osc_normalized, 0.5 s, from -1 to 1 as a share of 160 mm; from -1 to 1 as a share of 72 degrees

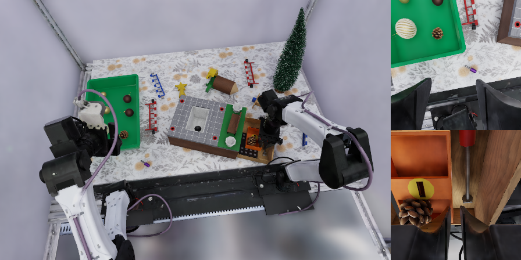R 154 -253 56, 2 -1 -100, -35 -94 0, 14. L 153 301 251, 73 -15 -66, -19 -98 1, 63. Camera -167 44 881, 46 -3 -89, -11 -99 -2

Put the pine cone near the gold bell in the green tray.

[0.045, 0.018, 0.246, 0.007, -0.019, 0.005, 0.69, 0.000, 0.000, 0.000, 0.000, 0.000, 0.000, -0.50]
